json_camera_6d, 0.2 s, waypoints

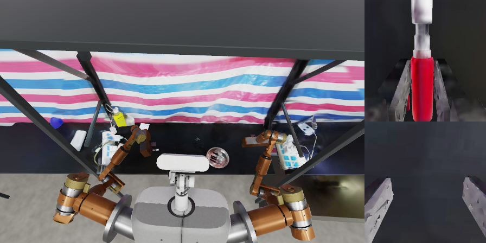R 449 157 1291, 2 32 95, 100 -7 0, 44. L -213 194 1350, 20 54 82, 10 82 -56, 12. Camera 1280, 0 -56 -83
{"right": {"position": [0.449, 0.157, 1.291], "rotation": [-0.066, -0.944, 0.323, 0.998, -0.069, 0.002], "gripper": 0.044}, "left": {"position": [-0.213, 0.194, 1.350], "rotation": [0.975, -0.196, -0.105, 0.105, 0.820, -0.562], "gripper": 0.012}}

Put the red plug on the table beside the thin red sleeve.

{"right": {"position": [0.449, 0.157, 1.291], "rotation": [-0.065, -0.944, 0.323, 0.998, -0.068, 0.002], "gripper": 0.044}, "left": {"position": [-0.244, 0.207, 1.341], "rotation": [0.975, -0.203, -0.092, 0.119, 0.824, -0.555], "gripper": 0.006}}
